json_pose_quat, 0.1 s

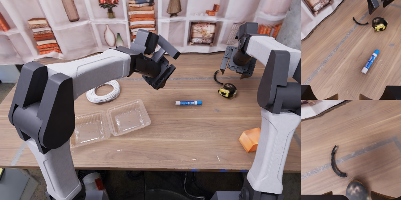R 525 -329 98, 58 -19 -79, -37 -93 -5, 74. L 411 -1 157, 55 -51 -66, -78 -60 -19, 40. Camera -132 16 638, 68 2 -73, 1 -100 -2
{"right": {"position": [0.525, -0.329, 0.098], "rotation": [0.036, 0.928, -0.187, 0.320], "gripper": 0.074}, "left": {"position": [0.411, -0.001, 0.157], "rotation": [0.100, 0.800, -0.437, 0.400], "gripper": 0.040}}

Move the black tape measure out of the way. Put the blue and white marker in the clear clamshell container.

{"right": {"position": [0.513, -0.333, 0.076], "rotation": [0.044, 0.938, -0.199, 0.282]}, "left": {"position": [0.418, -0.045, 0.133], "rotation": [0.126, 0.759, -0.516, 0.377]}}
